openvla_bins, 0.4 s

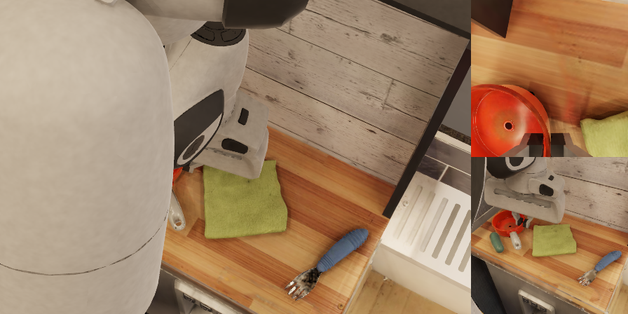R -70 6 944, -17 49 85, 95 30 1, 6. Camera 875, 0 -44 -90

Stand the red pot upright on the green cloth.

160 130 94 129 134 139 0
